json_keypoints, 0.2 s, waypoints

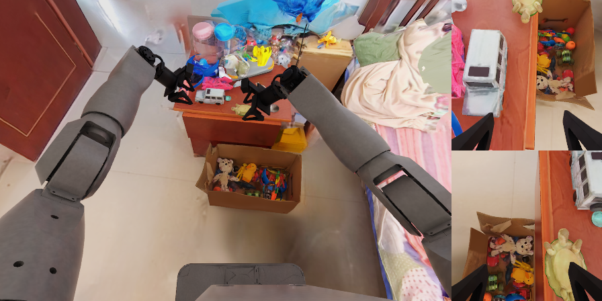R 686 -16 586, 7 64 -76, 99 -11 0, 74. L 750 193 591, -4 -64 -76, -100 7 0, 64. Base. Camera 161 60 1244, 47 0 -88, 0 -100 0
{"right": {"points": [677.5, -93.4, 677.4, 639.3, -11.0, 585.9, 733.2, -21.1, 586.3]}, "left": {"points": [755.5, 270.6, 683.0, 708.1, 196.4, 591.2, 792.3, 190.5, 591.3]}, "base": [0.0, 0.0, 0.000]}

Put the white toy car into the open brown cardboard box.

{"right": {"points": [676.3, -92.3, 677.6, 639.0, -9.4, 585.7, 734.7, -21.2, 586.7]}, "left": {"points": [753.8, 270.5, 682.3, 706.6, 196.1, 590.3, 792.3, 190.6, 590.8]}, "base": [8.3, -4.6, -0.005]}
